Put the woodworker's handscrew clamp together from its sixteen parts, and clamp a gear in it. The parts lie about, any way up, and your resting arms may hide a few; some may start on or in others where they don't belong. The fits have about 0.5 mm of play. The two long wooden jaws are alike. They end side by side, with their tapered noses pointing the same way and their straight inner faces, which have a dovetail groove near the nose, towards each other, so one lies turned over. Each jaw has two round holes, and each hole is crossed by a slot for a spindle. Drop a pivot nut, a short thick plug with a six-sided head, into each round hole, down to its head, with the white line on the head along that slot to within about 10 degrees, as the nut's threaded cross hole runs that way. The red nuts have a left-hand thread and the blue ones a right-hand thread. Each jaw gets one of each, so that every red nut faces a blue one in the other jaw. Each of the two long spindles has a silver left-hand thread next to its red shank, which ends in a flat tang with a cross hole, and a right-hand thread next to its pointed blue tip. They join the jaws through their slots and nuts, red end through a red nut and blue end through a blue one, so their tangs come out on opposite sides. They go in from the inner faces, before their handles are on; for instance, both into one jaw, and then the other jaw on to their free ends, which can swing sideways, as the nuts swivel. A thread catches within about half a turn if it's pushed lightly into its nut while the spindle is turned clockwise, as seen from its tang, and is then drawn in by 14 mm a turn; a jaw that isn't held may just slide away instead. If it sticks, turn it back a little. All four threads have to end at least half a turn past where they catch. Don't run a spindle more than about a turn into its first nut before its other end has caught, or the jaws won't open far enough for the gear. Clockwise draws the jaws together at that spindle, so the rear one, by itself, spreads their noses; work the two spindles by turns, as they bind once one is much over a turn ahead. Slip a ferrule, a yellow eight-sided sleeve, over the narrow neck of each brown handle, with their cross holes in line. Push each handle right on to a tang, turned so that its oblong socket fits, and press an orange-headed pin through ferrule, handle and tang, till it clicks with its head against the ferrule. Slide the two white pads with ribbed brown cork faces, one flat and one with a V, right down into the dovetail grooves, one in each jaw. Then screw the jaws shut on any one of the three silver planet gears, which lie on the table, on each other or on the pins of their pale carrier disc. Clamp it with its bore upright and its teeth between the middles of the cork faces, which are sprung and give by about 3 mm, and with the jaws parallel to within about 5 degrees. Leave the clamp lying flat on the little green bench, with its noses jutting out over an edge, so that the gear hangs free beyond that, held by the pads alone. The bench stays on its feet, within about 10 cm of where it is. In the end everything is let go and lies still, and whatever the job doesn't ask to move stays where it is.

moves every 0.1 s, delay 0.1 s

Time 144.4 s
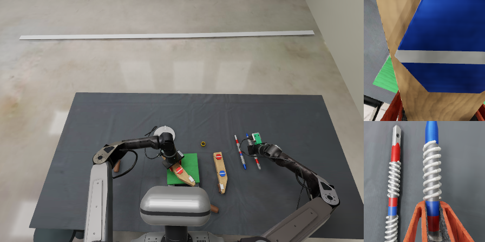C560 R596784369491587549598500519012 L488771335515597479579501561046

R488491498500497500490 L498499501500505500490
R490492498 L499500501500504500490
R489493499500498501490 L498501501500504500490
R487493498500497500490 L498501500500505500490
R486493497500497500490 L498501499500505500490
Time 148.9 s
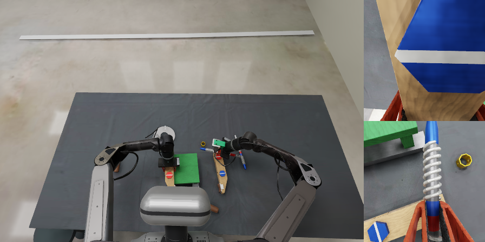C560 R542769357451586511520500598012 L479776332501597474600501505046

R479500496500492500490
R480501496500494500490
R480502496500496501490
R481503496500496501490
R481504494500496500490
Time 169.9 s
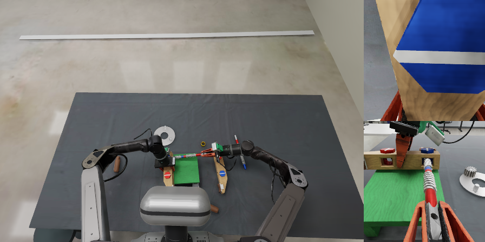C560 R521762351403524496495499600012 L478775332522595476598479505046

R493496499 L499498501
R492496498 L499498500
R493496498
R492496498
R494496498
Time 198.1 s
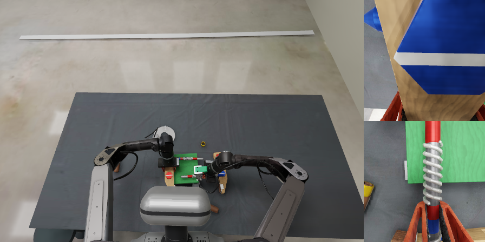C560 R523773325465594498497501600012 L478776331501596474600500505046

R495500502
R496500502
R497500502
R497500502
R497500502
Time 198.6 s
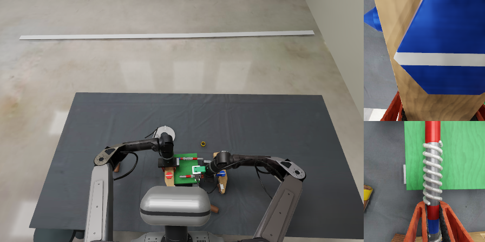C560 R521773325465594498496501600012 L478776331501596474600500505046

R497499502
R497499502
R497499503
R498499503
R498499502
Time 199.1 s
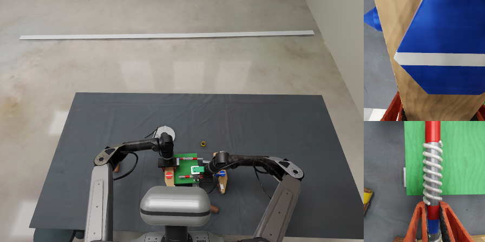C560 R520774325465594498496501600012 L478776331501596474600500505046

R498500502
R497500502
R497499502
R497499502501499500490
R498499502
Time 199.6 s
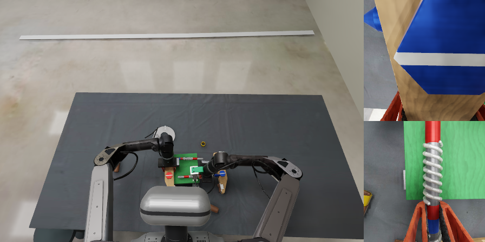C560 R518774325465594498496501600012 L478776331501596474600500505046

R499499503
R499498503
R500498503
R500498502
R500499502
R500499502
R500499502
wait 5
R494499501
R489499502
R485499501
R483499500
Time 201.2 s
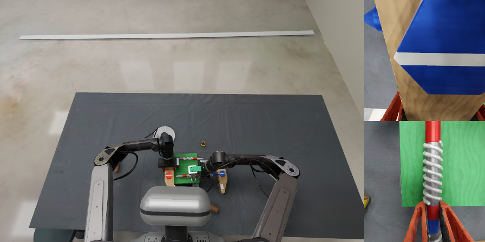C560 R516774326465594498495500600012 L478776331501596474600500505046

R489499499
R489500498
R489501498
R489501498
R489501497
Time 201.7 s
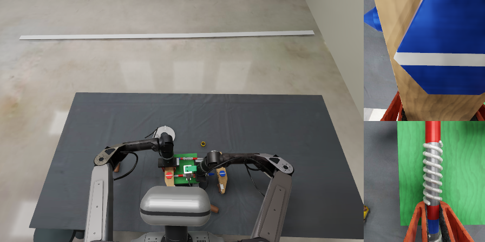C560 R510774326465594499495500600012 L478776331501596474600500505046

R490501497
R490501497
R492501498
R493501498
R493501498
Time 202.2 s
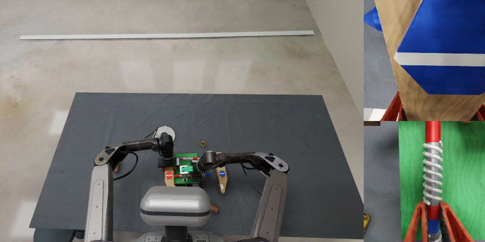C560 R506774326465594498495500600012 L478776331501596474600500505046

R493501498
R493501498
R494501498
R496501498
R496501498
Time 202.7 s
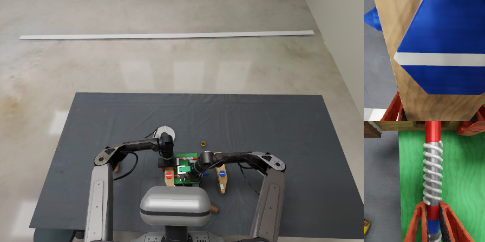C560 R503774326465594498495500600012 L478776331501596474600500505046

R496502499
R496502499
R496501498
R497501498
R497501498
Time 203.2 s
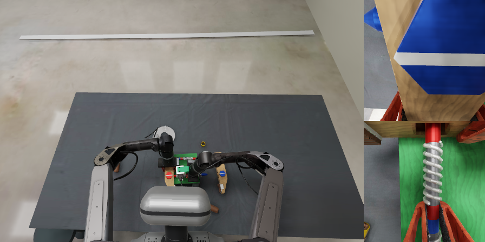C560 R501774326465594498495500600012 L478776331501596474600500505046

R497501498
R497502499
R497502499
R497501498
R498501498
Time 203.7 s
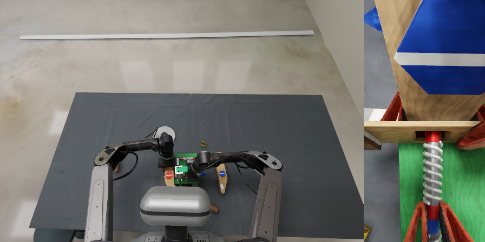C560 R500774325465594498495500600012 L478776331501596474600500505046

R499502498
R499503499499500502490
R498503499
R499503500499501502490
R498503500499501503490
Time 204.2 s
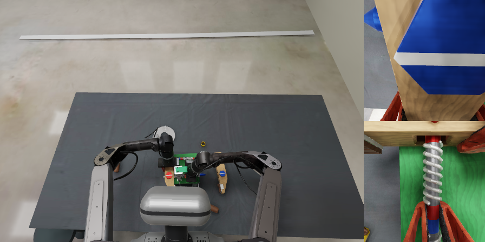C560 R499774325464593498495500600012 L478776331501596474600500505046

R499503500
R502502500
R502501500
R502501500
R502501500
R502501500
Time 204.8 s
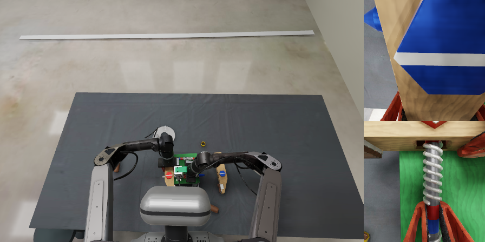C560 R498774325462592498495500600012 L478776331501596474600500505046

R502501501
R502501501
hold
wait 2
R501500501500500500514
R500500500500500500514
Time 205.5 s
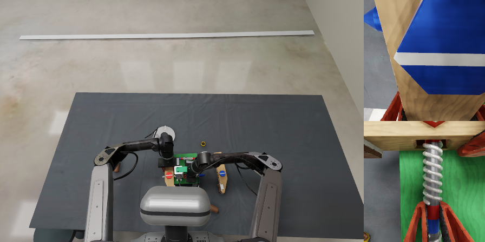C560 R498775325461592498495501600013 L478776331501596474600500505046

R500500500500500500511
hold
hold
hold
hold
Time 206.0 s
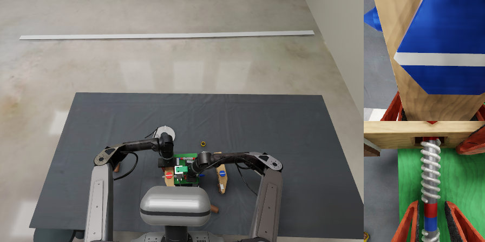C560 R499775326461592498495500600025 L478776331501596474600500505046

R501494499
R504489499
R505485499
R507484500
R506488500
R508489501501500501509
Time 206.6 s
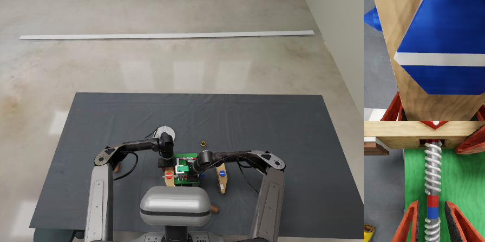C560 R500770325461592497495501600025 L478776331501596474600500505046

R510489501500500502509
R512488502500501503505
R512487502500501504500
R513487501500500504500
R512489502500500503500
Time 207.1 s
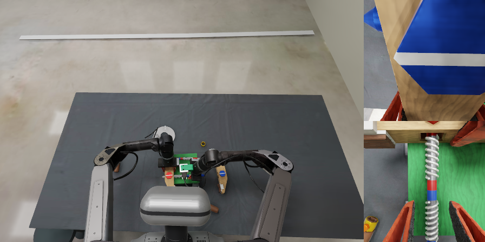C560 R504765325458591497495501600034 L478776331501596474600500505046

R513490502500501504500
R514491501500501506500
R515493502500501506500
R513496501499501512500
R510497500498501517500
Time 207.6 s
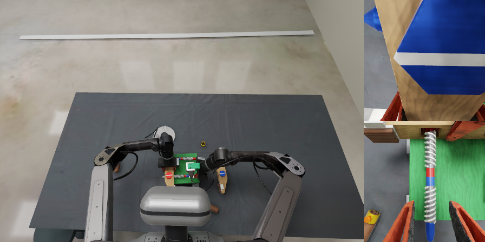C560 R509761326448586497494499600034 L478776331501596474600500505046

R514501500497503518500
R515503503497503518500
R516504503496503518500
R516504503496503518500
R514504501496503518500
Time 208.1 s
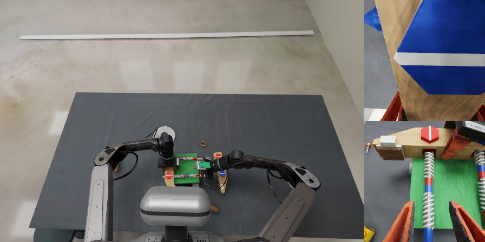C560 R512758326423563495492498600034 L478776331501596474600500505046

R514504501496503518500
R513506501496503517500
R513507502495504517500
R511507500495503518500
R510508499495502518500
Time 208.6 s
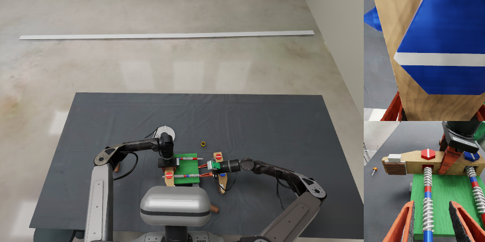C560 R517758326406534495493497600034 L478776331501596474600500505046

R511512499495502514500
R512515499496502510500
R507511498497501506500
R505511498497500503500
R505511499499500503500
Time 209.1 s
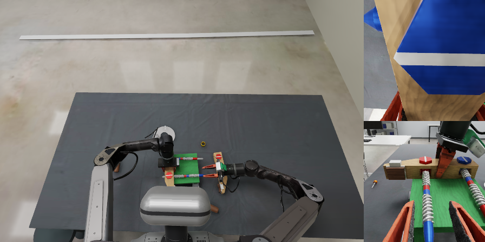C560 R522762327401515496496499600034 L478776331501596474600500505046

R504513500499500504500
R503513498498500504500
R502512498498500503500
R502510498499500503500
R502508499
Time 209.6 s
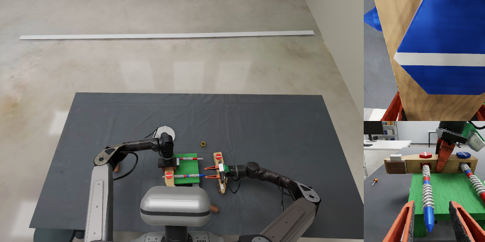C560 R525767327400509496496499600034 L478776331501596474600500505046

R501508499499499502500
R501507499499499503500
R500506499
R499505498
R500504499499500502500
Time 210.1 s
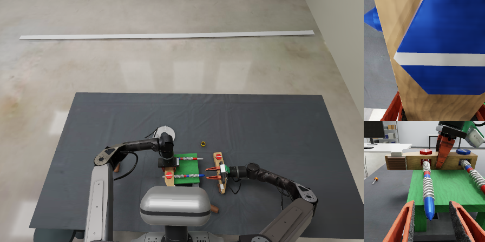C560 R527770327400506496496500600034 L478776331501596474600500505046

R500504499
R500505499
R499505499500500502500
R499504499
R499504499
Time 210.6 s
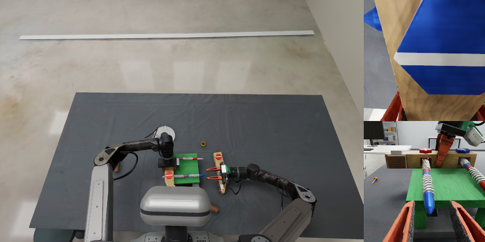C560 R527772327400504496496499600034 L478776331501596474600500505046

R499503499499499501500
R500503499
R499502499
R499502499499500502500
R499502500
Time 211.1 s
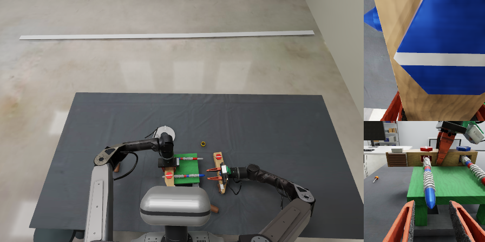C560 R528773327400503496496500600034 L478776331501596474600500505046

R499504499
R499503499
R499503499
R499502499500500502500
R499502499
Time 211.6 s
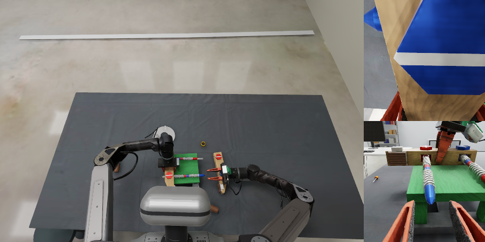C560 R529774327400502496496500600034 L478776331501596474600500505046

R499503499
R498502499
R498501500
R498500499
R498500499
R498500499
R498500499
hold
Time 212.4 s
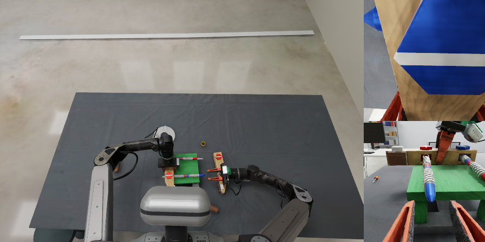C560 R529775327400501496496500600034 L478776331501596474600500505046

hold
hold
R495499500500499500492
R491498500501499500492
R489498500
R493498499
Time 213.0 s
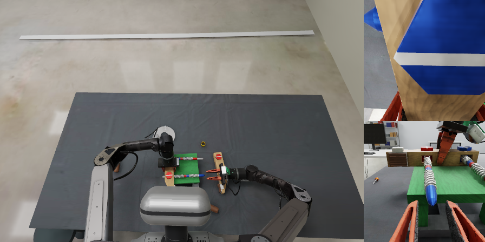C560 R527775326400500495495500600027 L478776331501596474600500505046

R493500499
R493501499
R492501499
R492500498
R495500499
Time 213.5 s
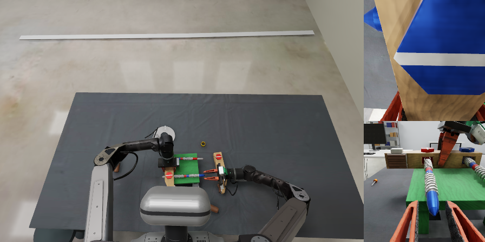C560 R524775326400500495495500600027 L478776331501596474600500505046

R495500499
R495501500
R494500500
R495500499
R495500499
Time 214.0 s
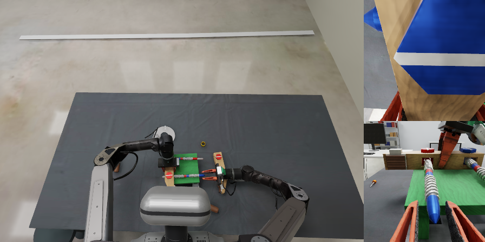C560 R521775326400500495495500600027 L478776331501596474600500505046

R495500500
R496501500
R497500500
R497500500
R497500500
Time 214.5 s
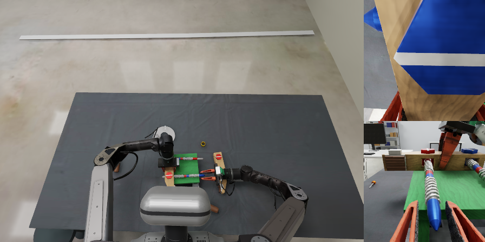C560 R520775326400500495495500600027 L478776331501596474600500505046

R497500499
R497500499
R497501500
R497501500
R496501500
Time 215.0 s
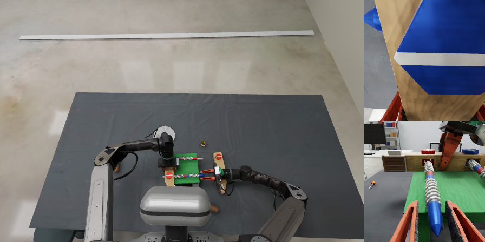C560 R519774326400500495495500600027 L478776331501596474600500505046

R497501500
R497500499
R497500499
R497501499
R498501500
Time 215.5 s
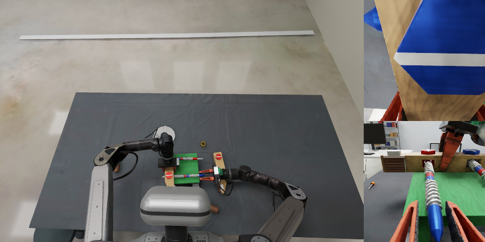C560 R518774326400500495495500600027 L478776331501596474600500505046

hold
R499501500500500500474
R500501500500500500474
R500501500500500500488
R500500500500500500488
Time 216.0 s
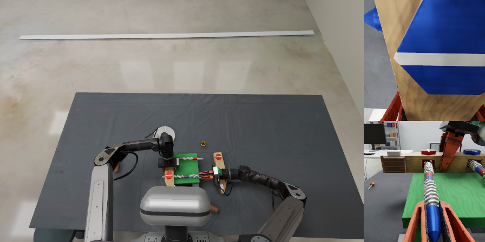C560 R517775325400500495495500600013 L478776331501596474600500505046

R499500500500500500488
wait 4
R500495500501500497490 L500500500501500498490
R500490501501500495490 L500500500501500497490
R502488501502499495490 L501499499501500496490
R502487502502500495490 L501499500501500496490
R502488501502500495490 L501499500501500496490
R502487500502500496490 L501499499501500496490
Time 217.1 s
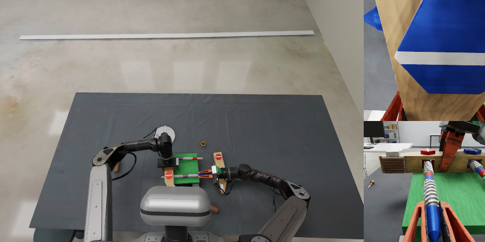C560 R516772326400508495495500600013 L478776331504597474600497505046

R502489501501500497490 L501499499501500496490
R502489501501500497490 L501499500500500496490
R502489501 L501499500500500497490
R502489501501500498490 L502498499500500497490
R501489501500500498490 L501498499501500497490
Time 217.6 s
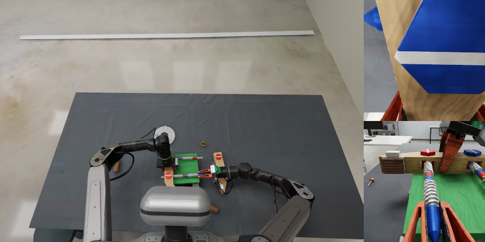C560 R516769326401514496495499600013 L478776331508596475600493505046

R501489501501499498490 L502498499501500497490
R501490501 L501499500500500497490
R501490501501500499490
R501491500
R502491500500500499490 L501499499500501498490
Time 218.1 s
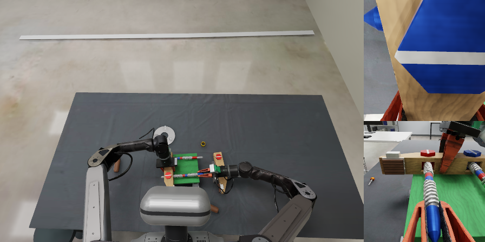C560 R515767326402517495495499600013 L478776331511596475599490505046

R501491501 L501499499
R501491501501499499490
R501492501 L500499500500500499490
R501492500
R501492500500500499490 L500499500500500498490
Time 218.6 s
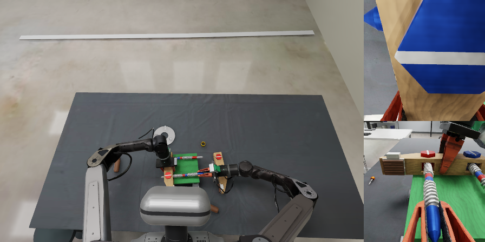C560 R515765326402520495495498600013 L478776331512596475599489505046

R501492500
R501492500
R501492500500500499490
R501492500 L500500499501500499490
R501492500
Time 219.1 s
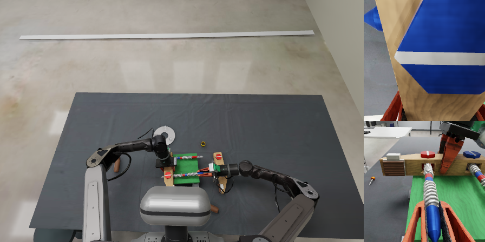C560 R515764326402522495495499600013 L478776331514596475599487505046

R501492500
R501493500
R501494500
R501495500
R501495500
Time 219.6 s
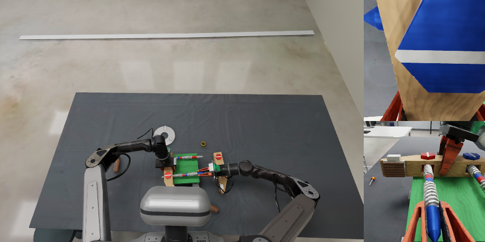C560 R515763326403522495495498600013 L478776331515596476599486505046

R501496500
R501498500
hold
hold
R500500500478505497490 L499499500500500497490
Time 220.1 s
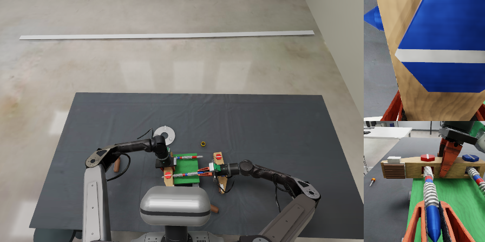C560 R515762326402522495495499600013 L478776332515596476599486505046

R499500500456510496490 L499499500500500495490
R499501500452511496490 L500498499500500494490
R499502500451511496490 L499498499500500494490
R498502499451511496490 L500499499499500496490
R497502499451510497490
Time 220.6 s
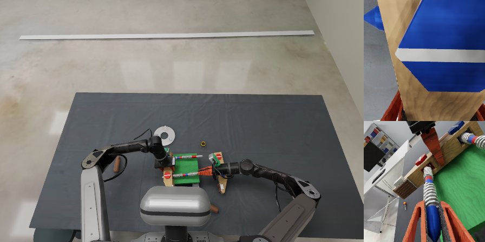C560 R516762326403523496514572568013 L478775331522595476598479505046

R497502498451510497490
R496503497450510497490
R495503496450510497490
R495502496450510497490
R494502497450510497490
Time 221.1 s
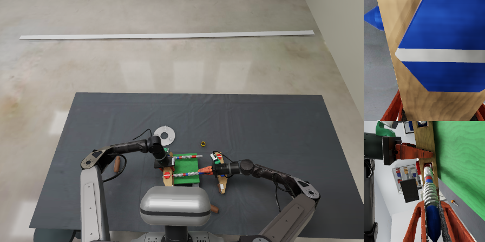C560 R516762327403523497523595477013 L478775331522595476597478504046

R494501497450510497490
R494501497450511497490
R494500497451511497490
R494500497451511497490
R495501499451511497490
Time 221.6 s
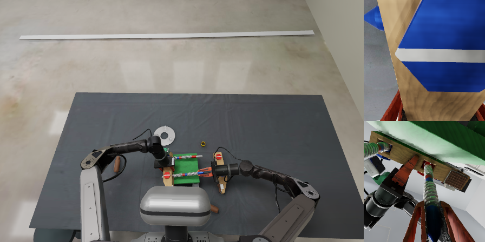C560 R515762326403523495512532406013 L478775331522595476597478504046

R496502499451511497490
R496502498451511497490
R496502498450511497490
R496502498450511496490
R497502498451511496490
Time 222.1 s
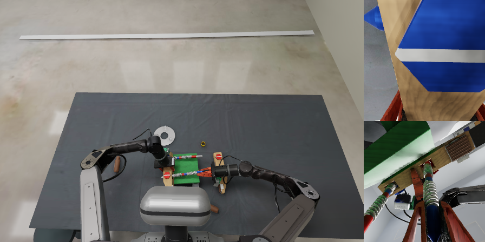C560 R514762326403523495490441420013 L478775331523594476597478505046

R497501499452511496490
R495501498473506498490
R493502498496501500490
R492502497
R491502496
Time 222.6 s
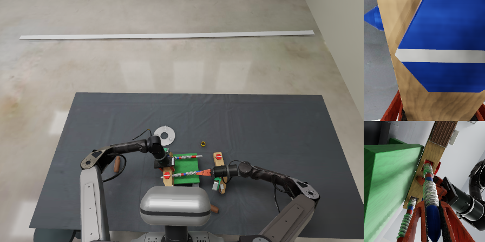C560 R513763326403523496480409462013 L478775331523594476597478505046

R491503496
R491503497
R491503497
R492502497
R492502497
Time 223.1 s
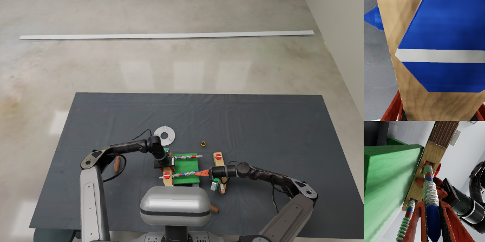C560 R511763326403523496480410462013 L478775331523594476597478505046

R493502497
R493502497
R492502497521494502490
R492502497541489503490
R493502497546488504490
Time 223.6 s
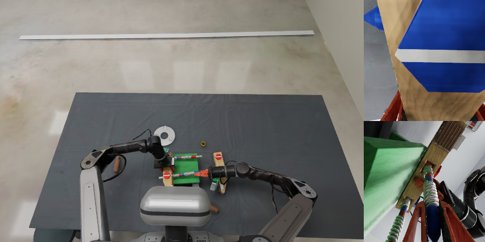C560 R511763326403523496483420442013 L478775331522594476597478505046

R493502498547488504490
R493503498547489504490
R493503498547489504490
R493503498546489504490
R493503499546488504490
